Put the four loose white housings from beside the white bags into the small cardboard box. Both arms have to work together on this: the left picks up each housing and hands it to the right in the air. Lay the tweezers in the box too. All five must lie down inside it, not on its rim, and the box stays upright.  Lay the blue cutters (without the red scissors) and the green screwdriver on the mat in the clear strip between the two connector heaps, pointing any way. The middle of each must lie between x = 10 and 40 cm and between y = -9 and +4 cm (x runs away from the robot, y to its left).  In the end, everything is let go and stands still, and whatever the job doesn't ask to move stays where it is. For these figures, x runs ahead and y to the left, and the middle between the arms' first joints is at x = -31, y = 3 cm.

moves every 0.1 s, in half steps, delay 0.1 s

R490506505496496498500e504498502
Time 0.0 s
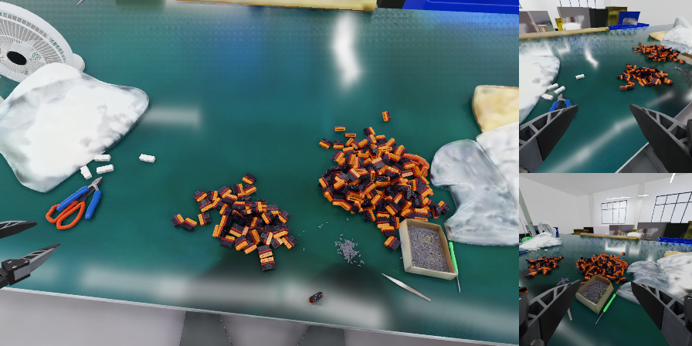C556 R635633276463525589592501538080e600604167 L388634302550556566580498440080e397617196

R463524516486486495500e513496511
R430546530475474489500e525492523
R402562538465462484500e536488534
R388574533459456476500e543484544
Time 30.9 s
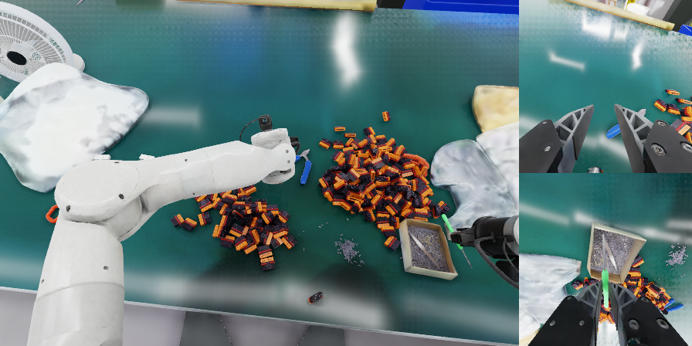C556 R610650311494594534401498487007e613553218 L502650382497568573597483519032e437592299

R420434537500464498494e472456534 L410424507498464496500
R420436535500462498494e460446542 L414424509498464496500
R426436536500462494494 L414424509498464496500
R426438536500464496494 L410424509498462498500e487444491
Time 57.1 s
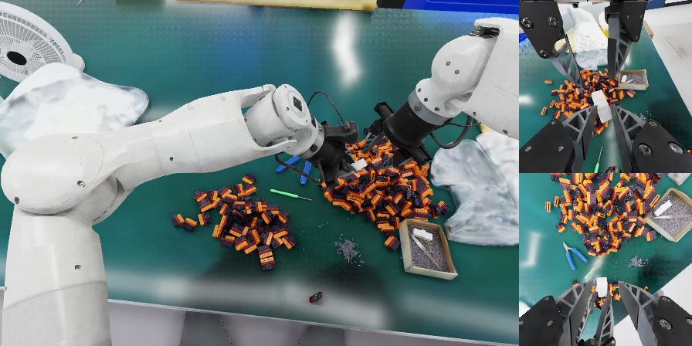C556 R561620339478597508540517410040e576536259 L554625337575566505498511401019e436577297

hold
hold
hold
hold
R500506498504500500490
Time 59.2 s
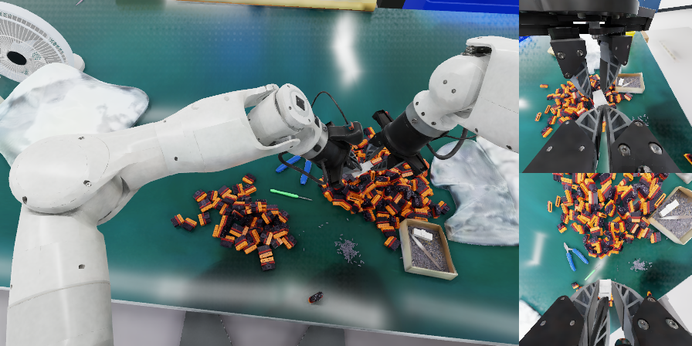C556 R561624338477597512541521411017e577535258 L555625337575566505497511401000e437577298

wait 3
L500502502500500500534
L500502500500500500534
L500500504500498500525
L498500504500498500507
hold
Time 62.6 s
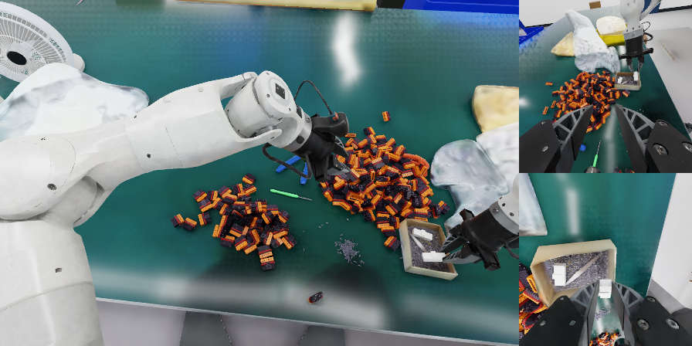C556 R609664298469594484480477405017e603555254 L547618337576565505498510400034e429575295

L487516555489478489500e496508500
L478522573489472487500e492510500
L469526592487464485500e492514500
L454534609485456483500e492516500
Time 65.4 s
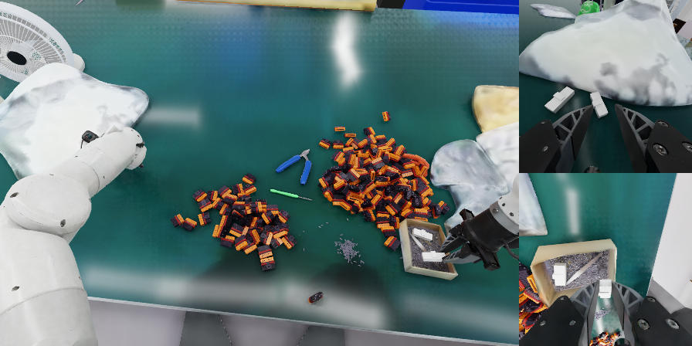C556 R609665299469594484480477405017e603555254 L372674388438563546544479587034e418592291

L494500496
L496500498
hold
hold
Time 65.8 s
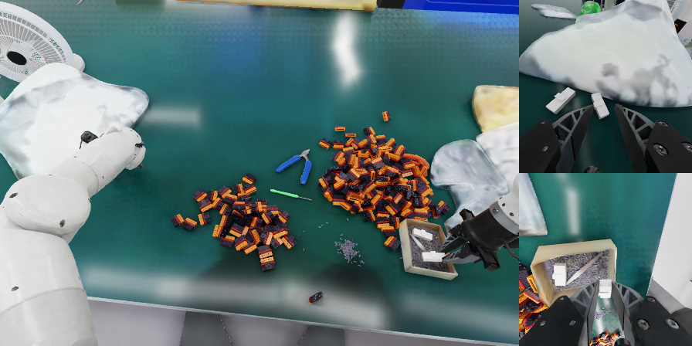C556 R609665299469594484480477405017e604555255 L371674388438563546543479588034e418593291

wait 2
R500510500 L498506500
R500522502 L496512502
R500528498 L496516504
R502528496500498498490 L498516506
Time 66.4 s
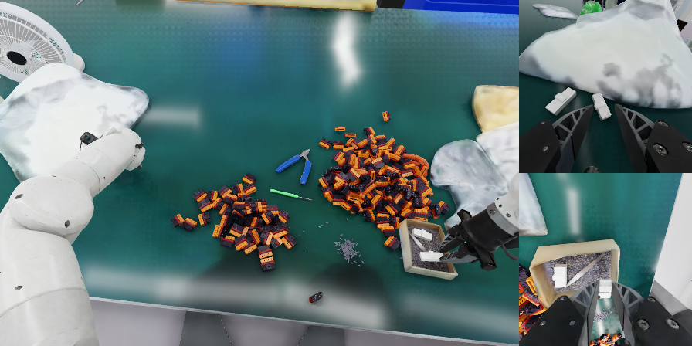C556 R609668299469594485480478404017e604557256 L370675388437563546543479588034e418595291

R502526496 L496516504e500532496
R500526496 L498516504e498534494
R500528496 L496520500
R502528496 L496518502
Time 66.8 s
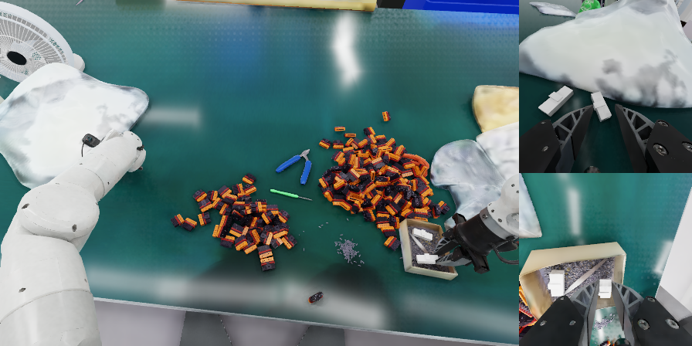C556 R609673299469594485481479404017e604559257 L369679389437563546543479588034e419600291

R500522496 L498512504
R500516498 L500510504
R500508498500498500514 L500504502500500502466e500518496
R500504498500498500510 L502502502500500502466e496512494
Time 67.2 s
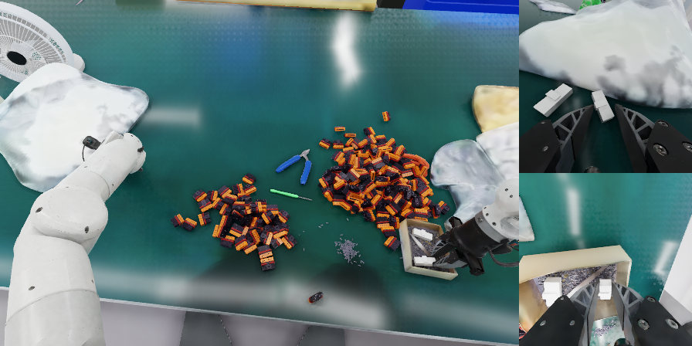C556 R609676299470594485481478404019e604561258 L368680389436562546544480588020e420602292

R498502498500500500507 L504504498500498496480
L502506498500500498484
L502506498498502498484
L502506498498502500484
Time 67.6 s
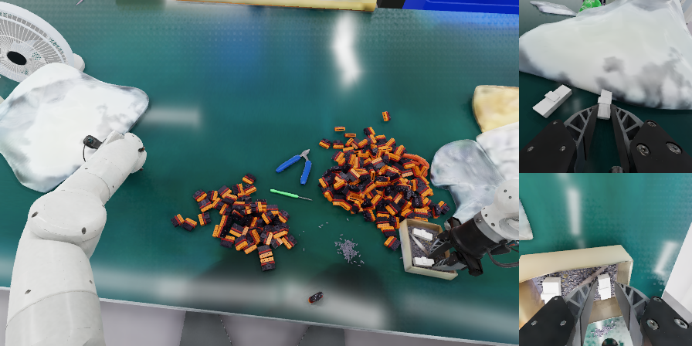C556 R609676299470594485481479404027e604561258 L368680389437562546543479588017e419603291

R502482500 L504486498500504500490
R502464500 L508468498
R485444517504494500500 L518444499502518502490
R468434530508488500500 L532430500504532504490
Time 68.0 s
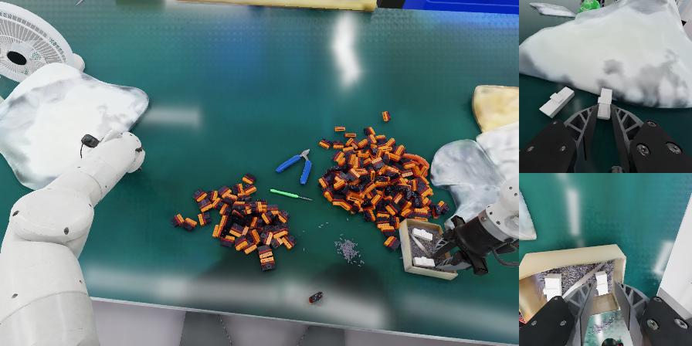C556 R608671299470594484482478404027e603557257 L370675389439562550549480585017e413597287

R449428547514482497514 L536428494506536502490
R437426556516478497514 L542428496506536502490
R431426560518474497508 L540428494506536502490
R433428560518474497500 L540426494506536502490
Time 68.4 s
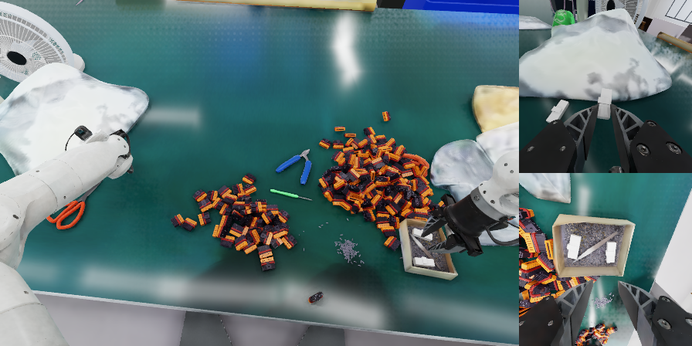C556 R597657309472596490496488401040e598549255 L377661387452558566569479569017e400586277

R433428558518474497500 L538426494504536502490
R433428558516476495500 L540428494504536502490
R433430556516476495500 L538426494506534502490
R431430558518474497500 L538426494506534502490
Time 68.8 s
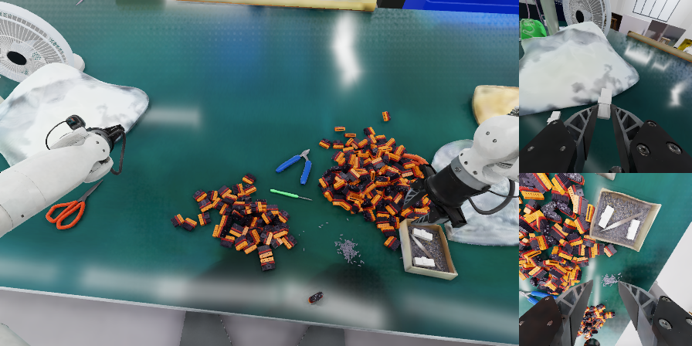C556 R583643320475597497513500401040e591543255 L385647385470556577585480548017e392582264

R431430556518474497500 L538426494508536504490
R433430556516476495500 L536426492508536504490e475512445
R433430556516476495500 L534428492506534502490
R431432558518476497500 L536422494506534502490
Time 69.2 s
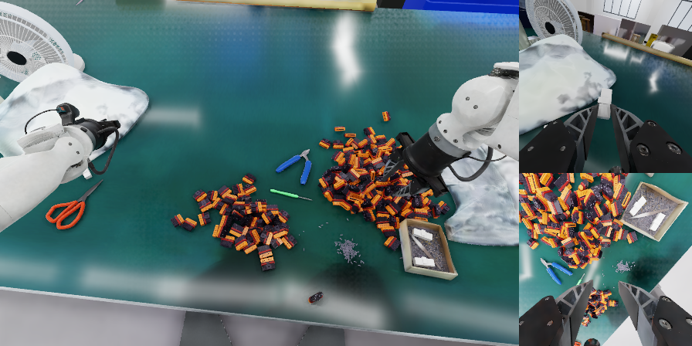C556 R569629332477597504531511405040e584539257 L392634383490553584595481523017e387582254

R445446545514480497500 L530434496506528502490
R460460534510486497500 L520448497506520502490
R479480517504492498500 L510474499502510500490
R490496505 L504488502
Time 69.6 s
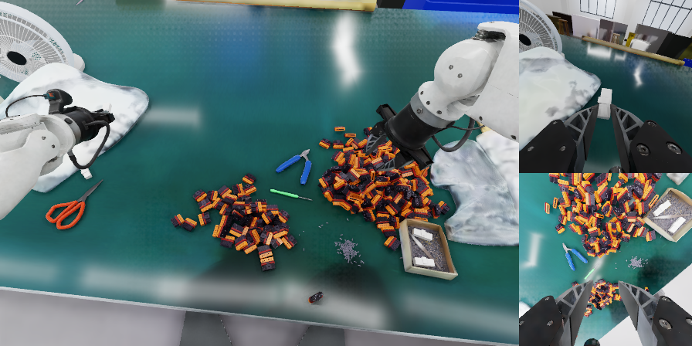C556 R561620339478597509541518410040e580537258 L397625383502551586598482508017e385584250

L500494502
L500494500
L500494500
L500496502
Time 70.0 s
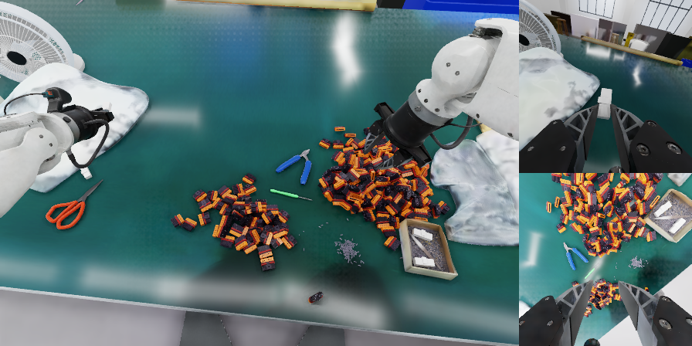C556 R561620339478597509541517410040e579537259 L397624383502551586598481508017e385584250

hold
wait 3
L518494505502504504490e502496506
L569484520505514510490e509486523
L646474534505530518490e521472551
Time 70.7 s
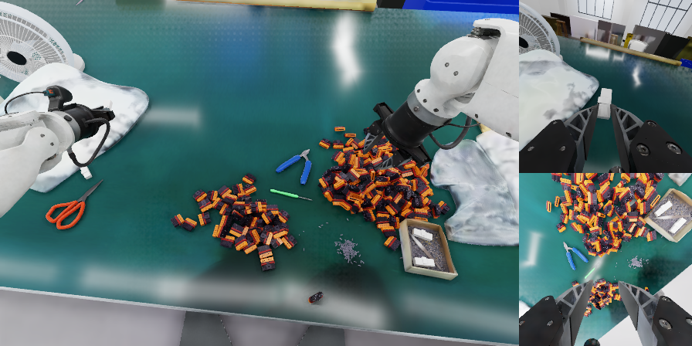C556 R561620339478597509541517410040e579537259 L402623385504549587599484504017e387582254

L724476535505546522490e537464576
L792488519505558522490e554466595
L844510484505568520490e570476606
L717516477503544510490e546490565
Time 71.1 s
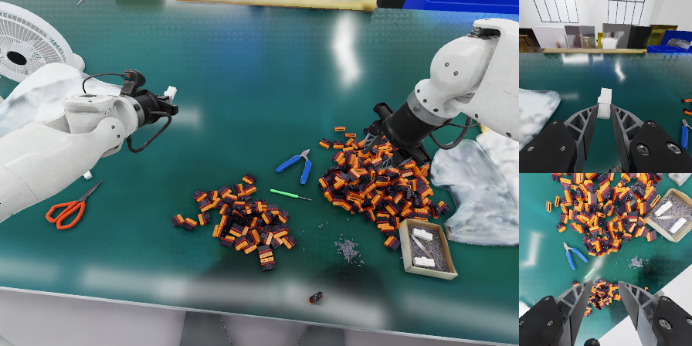C556 R561620339478597508541517410040e579537259 L457618389530547583594500466017e396576269

L729528445502546506490e554500567
L803532398504560504490e581510585
L737528408500550502490e562508564
L704528388498544498490e561518553
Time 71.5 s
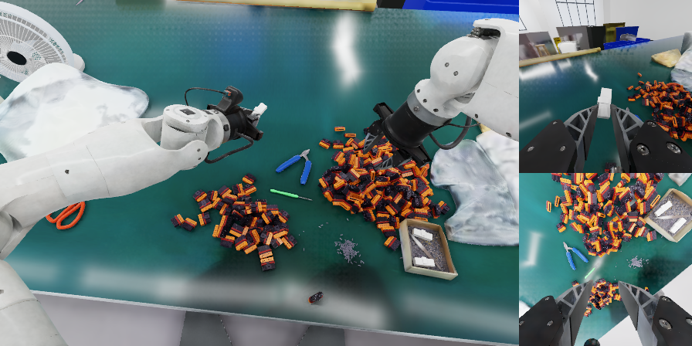C556 R561620339478597508541517410040e579537259 L506623373556547568576503436017e409577284

L736522348500552494490e580528561
L679518371498542494490e559522543
L628510388496532492490e548522529
L625500382497532490490e552524529
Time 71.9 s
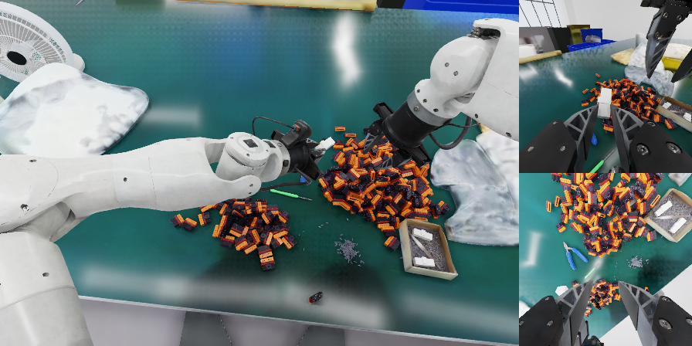C556 R560620339478597508541517410040e579537259 L540626351573545551557500418017e421580292

L608500390498528492490e545520523
L538502458498510496490e517510509
L506502492
hold
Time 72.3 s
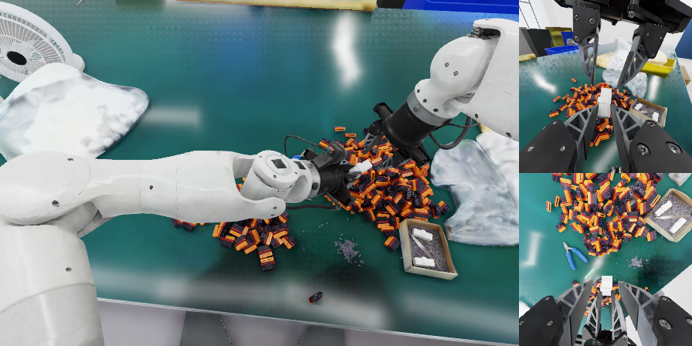C556 R560620339478597508541517410040e579537259 L554626337581542541546497411017e426583295

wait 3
R500506500500502500491
R500512500500502498491
R500514500500502496494
R502512500
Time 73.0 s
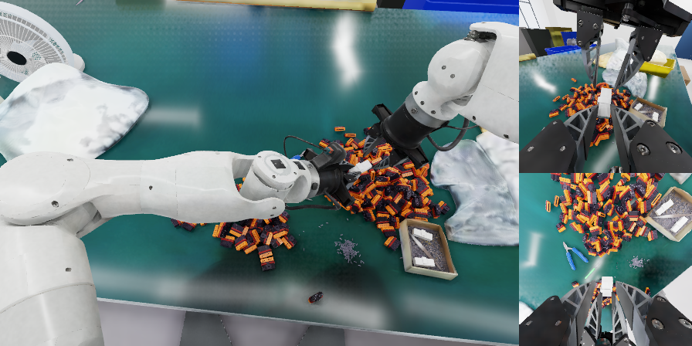C556 R560622339479597509540517410031e578537259 L554626337581542541546497411017e426583295

R502510498502502496500
R502510498
R502506498
R504506500
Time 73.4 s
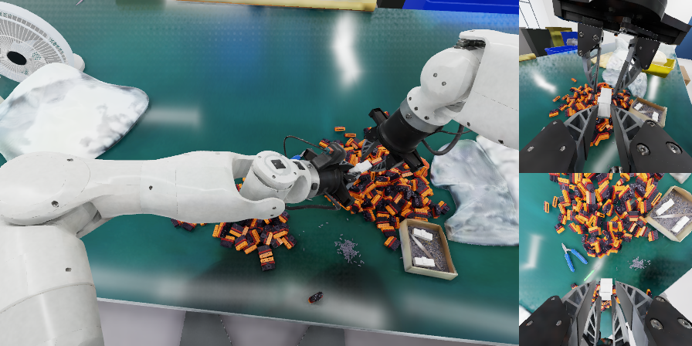C556 R560624339480598510540517410031e578537259 L554626337581542541546497411017e426583295

R504504502500502500470
R502502500500502500470
R502500502500502500484
R504500502500500500484
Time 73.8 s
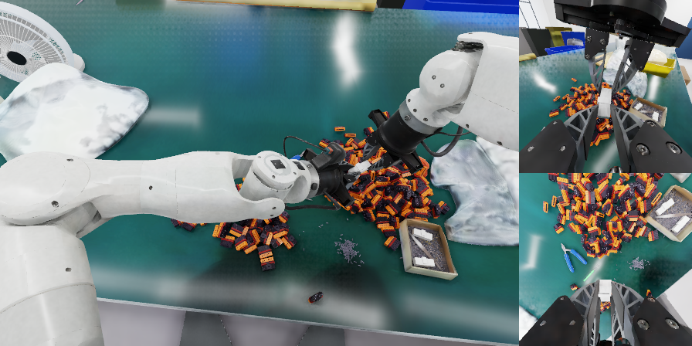C556 R560625339480598509540517410017e578537259 L554626337581543541546497411017e426583295

R504498502500500500484
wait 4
L502498500500500500518
L502498500500500500518
L500500500500500500514
